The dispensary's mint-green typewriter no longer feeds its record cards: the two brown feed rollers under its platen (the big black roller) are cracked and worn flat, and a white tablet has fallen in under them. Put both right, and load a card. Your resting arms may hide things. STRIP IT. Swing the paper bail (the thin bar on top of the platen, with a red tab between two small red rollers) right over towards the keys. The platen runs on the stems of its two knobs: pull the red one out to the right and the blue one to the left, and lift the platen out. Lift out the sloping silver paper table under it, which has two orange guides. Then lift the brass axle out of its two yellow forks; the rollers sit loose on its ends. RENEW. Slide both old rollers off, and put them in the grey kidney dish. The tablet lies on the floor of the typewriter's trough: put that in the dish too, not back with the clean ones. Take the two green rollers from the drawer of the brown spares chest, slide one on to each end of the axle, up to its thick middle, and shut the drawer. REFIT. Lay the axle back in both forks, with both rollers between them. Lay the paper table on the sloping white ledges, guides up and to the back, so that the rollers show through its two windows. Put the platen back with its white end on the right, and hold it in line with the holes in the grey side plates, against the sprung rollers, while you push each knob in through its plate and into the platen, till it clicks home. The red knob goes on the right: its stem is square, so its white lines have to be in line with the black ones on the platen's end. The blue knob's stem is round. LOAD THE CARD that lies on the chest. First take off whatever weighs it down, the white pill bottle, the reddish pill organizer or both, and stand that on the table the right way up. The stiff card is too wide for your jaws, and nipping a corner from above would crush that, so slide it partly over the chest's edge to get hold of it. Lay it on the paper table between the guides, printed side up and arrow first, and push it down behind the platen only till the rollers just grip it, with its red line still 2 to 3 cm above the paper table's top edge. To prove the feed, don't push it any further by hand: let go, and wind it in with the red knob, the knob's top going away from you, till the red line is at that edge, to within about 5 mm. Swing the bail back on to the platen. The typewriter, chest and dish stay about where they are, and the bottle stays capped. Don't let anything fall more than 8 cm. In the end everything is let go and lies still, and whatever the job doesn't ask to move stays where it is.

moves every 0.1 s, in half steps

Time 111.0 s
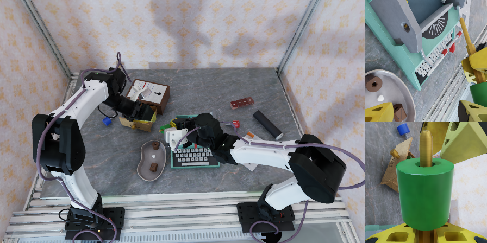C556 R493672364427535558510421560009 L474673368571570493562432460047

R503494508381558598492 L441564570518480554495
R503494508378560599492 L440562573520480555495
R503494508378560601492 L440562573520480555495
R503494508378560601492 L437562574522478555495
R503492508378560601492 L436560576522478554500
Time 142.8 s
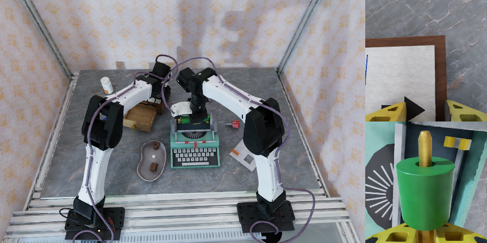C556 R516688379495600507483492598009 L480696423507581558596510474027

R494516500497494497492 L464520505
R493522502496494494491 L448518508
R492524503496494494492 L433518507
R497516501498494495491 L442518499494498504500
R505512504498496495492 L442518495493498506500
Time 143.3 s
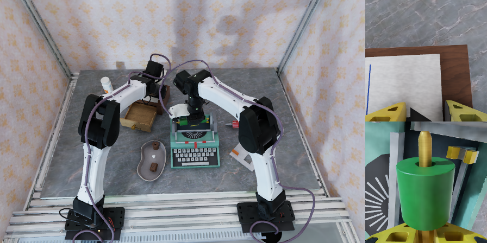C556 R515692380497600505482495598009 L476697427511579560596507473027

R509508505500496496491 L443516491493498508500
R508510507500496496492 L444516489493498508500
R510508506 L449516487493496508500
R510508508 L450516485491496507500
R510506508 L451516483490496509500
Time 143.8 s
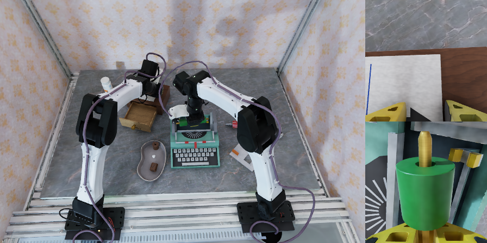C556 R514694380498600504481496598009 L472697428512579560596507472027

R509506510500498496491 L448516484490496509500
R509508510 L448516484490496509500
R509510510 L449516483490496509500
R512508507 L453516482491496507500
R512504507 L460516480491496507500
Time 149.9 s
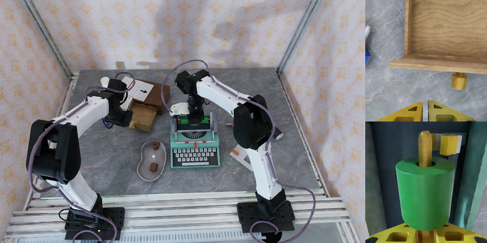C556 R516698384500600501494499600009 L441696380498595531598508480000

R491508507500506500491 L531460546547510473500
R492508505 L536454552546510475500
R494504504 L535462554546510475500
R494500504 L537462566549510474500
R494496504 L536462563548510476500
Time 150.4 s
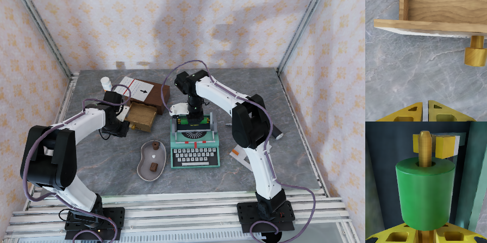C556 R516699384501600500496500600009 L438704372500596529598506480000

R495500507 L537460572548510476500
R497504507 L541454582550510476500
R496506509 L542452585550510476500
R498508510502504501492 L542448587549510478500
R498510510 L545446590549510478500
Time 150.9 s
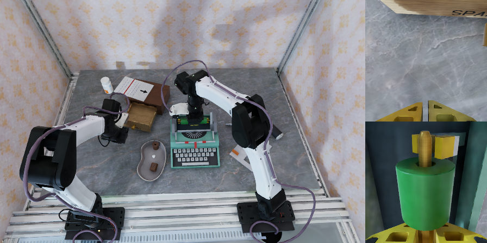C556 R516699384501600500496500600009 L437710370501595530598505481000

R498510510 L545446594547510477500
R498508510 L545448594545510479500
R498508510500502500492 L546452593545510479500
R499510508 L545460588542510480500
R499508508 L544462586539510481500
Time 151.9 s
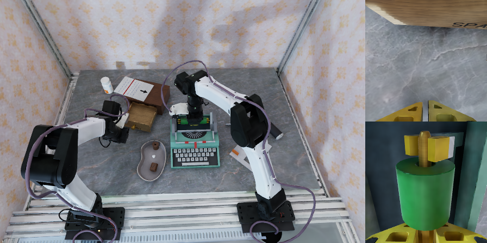C556 R516700385502600499497501600009 L437712372503594535598504480000

R498506506 L543450579537510482500
R498506506 L534452573534508485500
R498504506 L526456566530506488500
R499504504 L517462556526504493500
R499504504 L511470543521502495500
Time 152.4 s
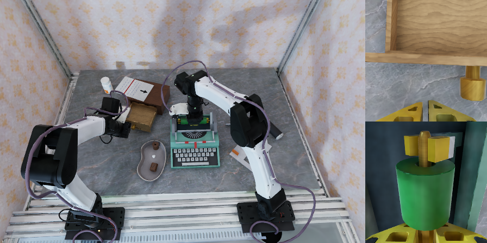C556 R516701385502600499497501600009 L441708379511589544597499478000

L507482526513500499500
L504486517509500499500
L501492509
L499496504
L497498501
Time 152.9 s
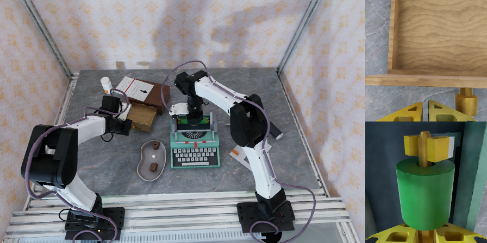C556 R516701385502600499497501600009 L442706382512587548597499477000

hold
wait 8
R501500498500500500516
R501500498500500500515
R501500498500500500513
R500502511
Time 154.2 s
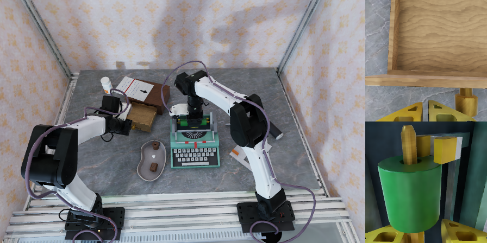C556 R516701384501600497497503600022 L442706382512587548597499477000

R500502511
R500502511
R500476511506500500500
R500450511506500500500
R500426511508500501500 L507500516
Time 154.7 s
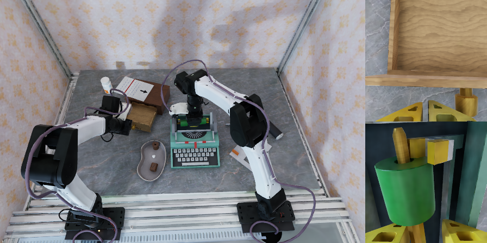C556 R515699386500600499497501600023 L442706382512587548597500477000

R502406507508500501500 L514500531500502500500
R523400492503504499500 L518502543
R538396485501510498500 L518518541497504501500
R546420469493510495500 L515524527
R565424459493516495500 L513522527
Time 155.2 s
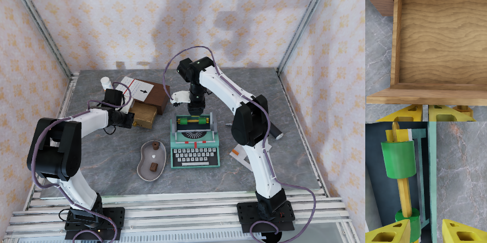C556 R518688390498600503501497600024 L444704390513586550597500476000

R577420457495522496500 L514518531
R584412455498524499500 L514518535
R595416453498528499508 L514518535500502500500
R599430448496530499508 L514518535
R593446448494530498505 L515518534
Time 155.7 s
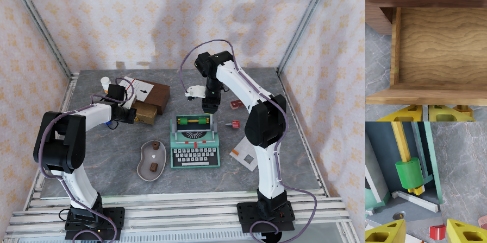C556 R533681388499600502518498598031 L446704396513585551597500475000

R590464449494530498500 L515518538500502500500
R590474451496532499500 L514518535502502501500
R586478456500530500500 L515518534
R581480467506530502506 L515518534
R577484472507530503506 L515518538503502499500
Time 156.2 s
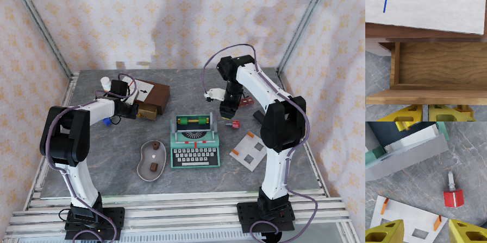C556 R552683383502600497538502592035 L448704402513585552597500474000

R571488472507528503500 L514518535
R568498475507526503500 L514518531
R566506474508526501500 L513518528
R562510477508524501500 L512518526503502499500
R559516480510524502500 L510518523
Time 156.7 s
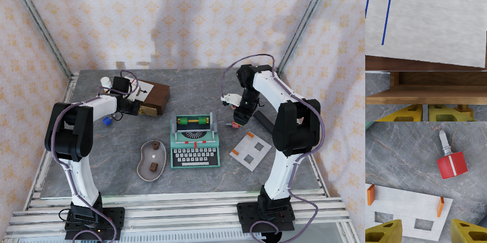C556 R567691380501600495555503584037 L449704407514584553597500474000

R554520482510522502500 L509518521
R547520484510520502500 L510518523
R530502488510512502500 L509518521
R521496491510510502500 L508518518
R514496491510508502500 L509518516
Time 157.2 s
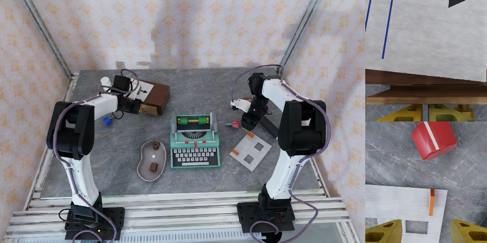C556 R577699379501600496564502577037 L450704409514584553596501474000

R516498487508508501500 L508518514
R515496484506508500500 L508518514
R509490486508506501500 L508520512
R507488488506504500500 L508520512
R506486485506504502500 L508520512
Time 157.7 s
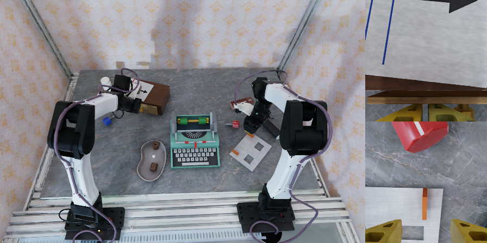C556 R580704379501600498567501574037 L450704410514583553596501474000

R505484487504504501500 L508520512
R506488483504504501500 L508520512
R503488482 L507520509
R499486480 L506518507
R496480483 L505514504
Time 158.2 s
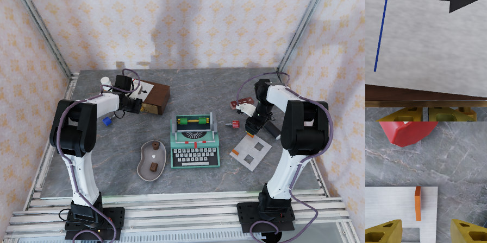C556 R582706379501600499569500572037 L450706411514584552596500473000

R493476484 L504504506
R493478484 L502498505
R492476482 L502498505
R492476482 L502498505
R493476484 L502498505
R494480489 L500498504
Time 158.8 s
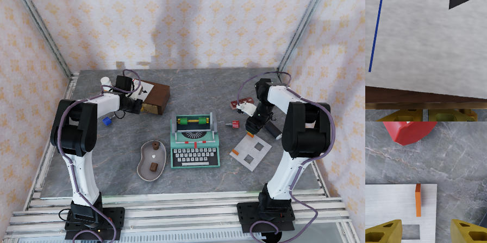C556 R582704378501600501569498572037 L450706411514584552596500473000

R494490487 L502498505
R494500487 L502498505
R496502488 L500498504
R496502494 L500498504
R497502497 L500498504
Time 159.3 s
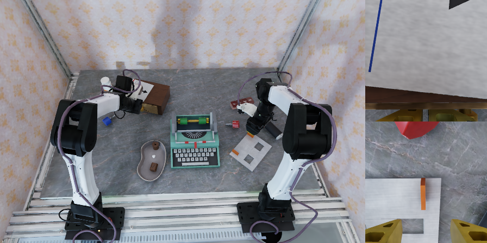C556 R582703377501600500569499572037 L450706411514584552596500473000

L500498504
L500498504
L500498504
L494484489
L486472475504498500500
L472462457502504501514
L455450440497508503511
R495514502 L435456430487520506537
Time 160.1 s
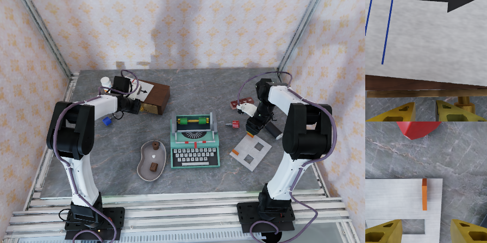C556 R582703376500600500569500572037 L448702410515581556596502472018

R490526503 L414476424479530509528
R492526505500498500500 L426506418470528510515
R493530512 L433522408463534512529
R495536518 L438518405462540511529
R497536514 L453510416466536506516
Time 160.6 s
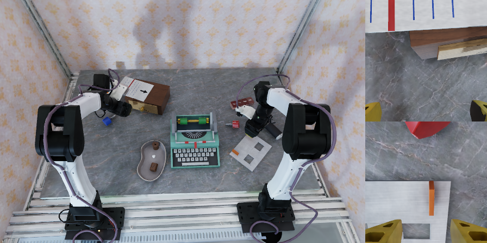C556 R581706375500600499569501572037 L433701406516585550591507459067

R497540514 L447504420466536506511
R496540516 L452508419466536506511
R497542514 L455516416464536503506
R497538514 L470524418463526501500
R498534512 L478528417462524498500
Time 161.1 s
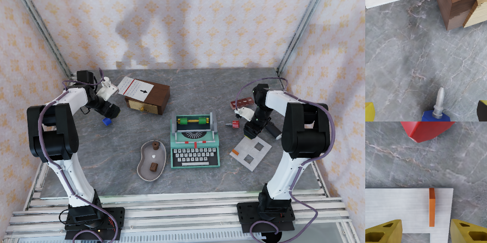C556 R581709375500600499569500573037 L421699403516589543583511446078

R498532512 L488524420463522496500
R498532512 L486518424465520495500
R498532510 L484516425467518496500
R498532510 L488516425468516494500
R496530509 L493516424468514494500
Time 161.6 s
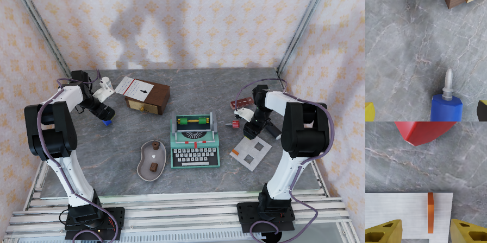C556 R581710376500600500569500573037 L417700401517591538578511438078

R496530509 L494516427469514492500
R498530510 L496516428469512492500
R497530507 L499514429469510492500
R497528507 L505514431471508491500
R497526507 L509512433471506491500
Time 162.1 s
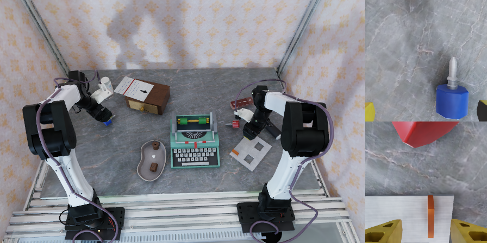C556 R581711376500600500569500573037 L414701400516592535575511435078

R499524508 L508512435472504489500
R499524508 L510512435472504489500
R498520506 L510512435472504489500
R498510506 L510510440474502490500
R499502504 L513508445478502491500
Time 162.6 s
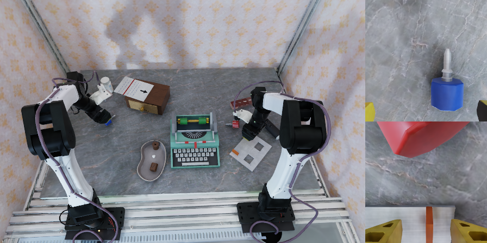C556 R581714377500600499569500573037 L414701397519593531574508433078

L513506454479500494500
L511506461482500495500
L508504469486500497500
L505500481493500497500
L502498488
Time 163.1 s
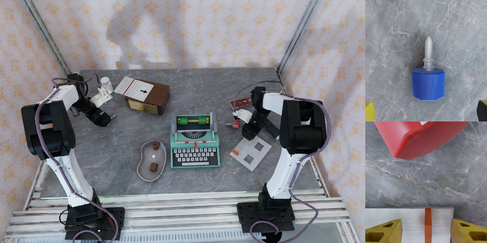C556 R580714377500600500568500573037 L415702392521595524574501433078

L502498494
hold
hold
hold
R501500498500498500463
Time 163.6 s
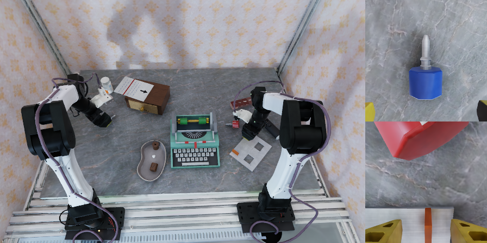C556 R580714377500600500568500573026 L415703392521595523574500433078

R500500500500498500463
R500500500500498500484
hold
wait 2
R501478498
R501454498
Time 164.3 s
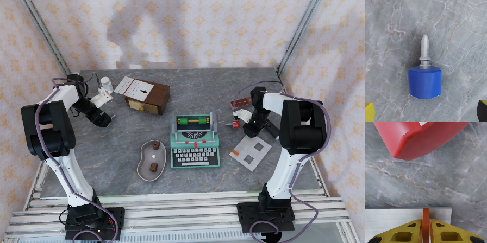C556 R580714377500600500568500573005 L415702392521595523574500433078

R496426500502502501496
R491398507506502502496
R491400514508504501496
R481390516513508505496
R471388515516512508496
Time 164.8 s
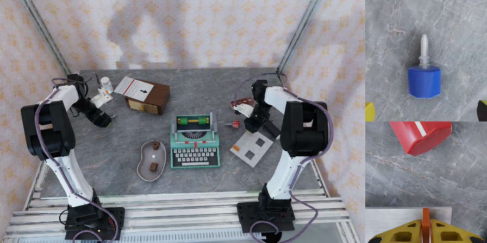C556 R579705378500600500569500572005 L415702391521595523574500433078

R463382514517514511496
R456376520521518512496
R453374523522520515496
R451376522522522515496
R449380521523524518496
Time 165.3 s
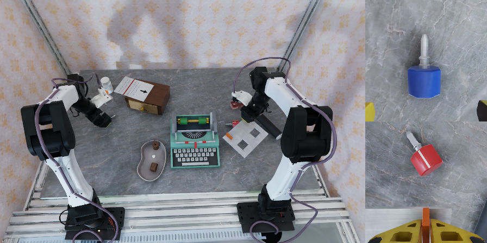C556 R571690383494599509575499567005 L415702391521595523574500433078

R445380522525526518496
R444380523527528519496
R441380526531530520496 L498504499504500495500
R439380530532530523496 L496508499510500491500
R441386531534530524496 L496510499516500487500
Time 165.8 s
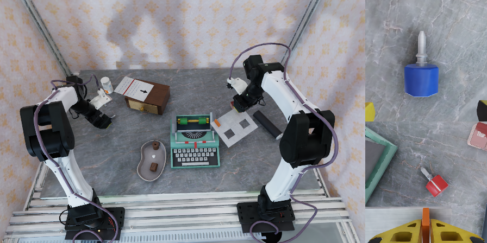C556 R560677387487597520583499556005 L415704390524594524575498433078

R437386536536530524496 L496508505521502484500
R434384539539532526496 L498504512525504484500
R439386543540530524496 L500500517525504486500
R437384553546534526496 L500502517527506485500
R436382561551536528496 L502502518528506483500
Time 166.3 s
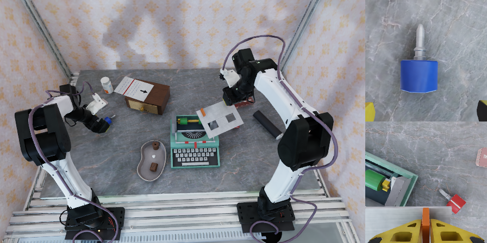C556 R548670390482594530590503543005 L414707388533588533575497434078

R448388557548532525496 L501500515525506484500
R441390563554536527496 L505506521525504486500
R437394568558540529496 L510510525527506487500
R450398562555534525496 L510508523521506489500
R454418557550532526496 L510510523518504492500
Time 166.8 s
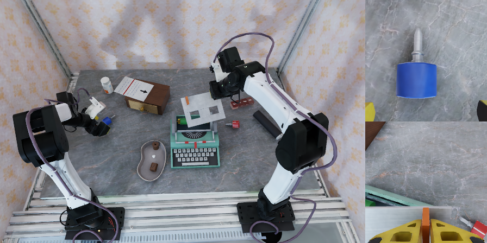C556 R535665396479586546595507531005 L415709389540581542574498433078

R466432555546532524496 L510512525516504493500
R467440554546532524496 L512518520511504494500
R465434551545526524496 L513522518507504494500
R476432546543522521496 L513526516504504495500
R487432544540518520496 L515530512
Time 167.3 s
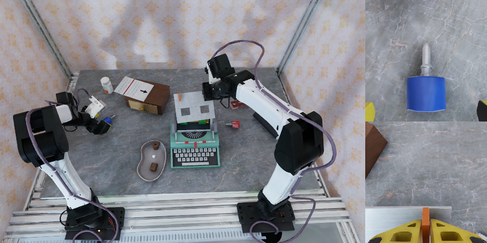C556 R529669399480581555597509521005 L415708392542577548573503432078

R496438539535516515496 L514536509
R495436535533512515496 L514538508496500494500
R493434534533510515496 L517538506496500494500
R492440531531510514496 L519538507495502496500
R493446529529510513496 L517538506493502495500
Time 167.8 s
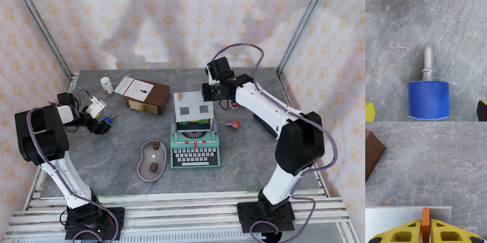C556 R530670400480579559598510519005 L416710393542577549573503432078

R493448529527510513496 L515536506493502495500
R493448529527508513496 L511532504493500495500
R493448529525508512496 L510526506
R494450528524508511496 L510526506
R494446528524508509496 L510526506
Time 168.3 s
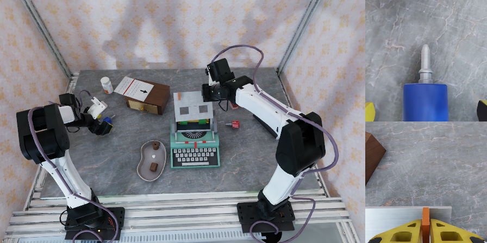C556 R529670401480577560598511518005 L417712393542577547573501432078

R494444528524508509496 L509520505
R494446526522506509496 L504510506
R496452522520504510496 L499498508
R496458516516502508496 L499494508
R498464510512502507496 L500494506
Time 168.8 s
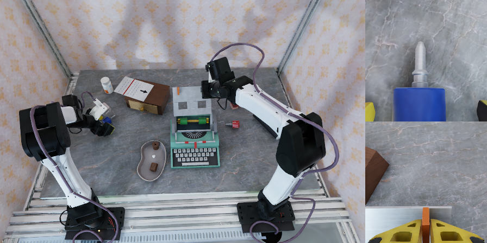C556 R528666404479572566598513517005 L417714393543578546573499432078

R500474504507500503496 L498496506
R502486501 L499496504
L499498504
L500500500
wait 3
R501516498
R501530498500500500496
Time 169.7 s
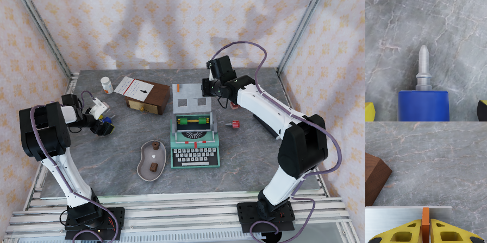C556 R528664404479570569598513517005 L417714394543577547573500432078

R501544498
R501554496500502500496
R501536498
R499518502
R499506504
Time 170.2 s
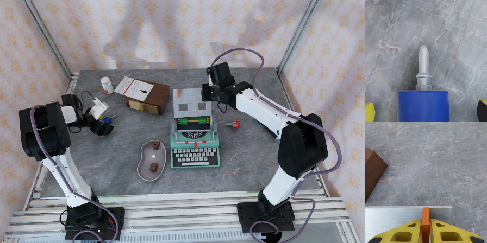C556 R529670404479570568598513516005 L417714394543577547573500432078

R499506502
R513510501
R528514500500504500496
R526512499
R519504501
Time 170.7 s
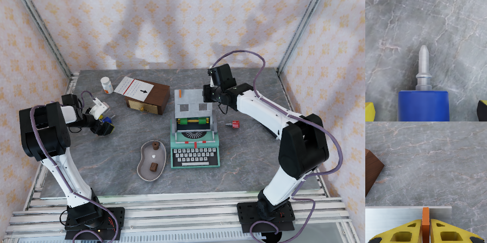C556 R531671403480570568598513515005 L417714394543577547573500432078

R506508490
R500520478502498501496
R500530468
R501540464
R502546462495498496496
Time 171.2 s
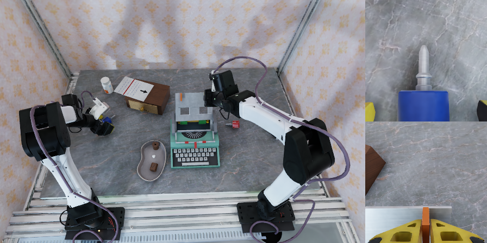C556 R531674399478568570598515516005 L417714394543577547573500432078

R501544464
R502530477
R502516488
R503508497
R502508494501508492496
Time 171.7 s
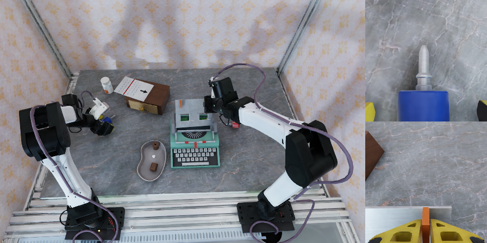C556 R531678396478569569598514517005 L417714394543577547573500432078

R499512491501516485496
R499514491503520480496
R500518489502524477496
R505526491502524479496
R504534491498520482496
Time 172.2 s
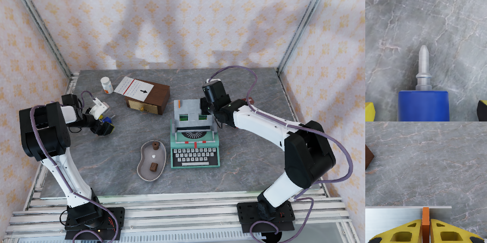C556 R530677395491566574600504508005 L417714394543577547573500432078

R503536493496516488496
R503544493495512490496
R501550492495508492496
R501552492492506493496
R500554494492504493496
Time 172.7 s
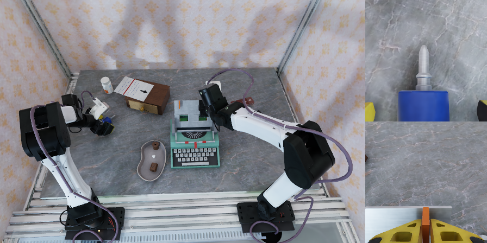C556 R530677394496565576600502504005 L417714394543577547573500432078

R500552496494504493496
R500550496494504493496
R500548496492502493496
R499542497491502495496
R499540497491502495496
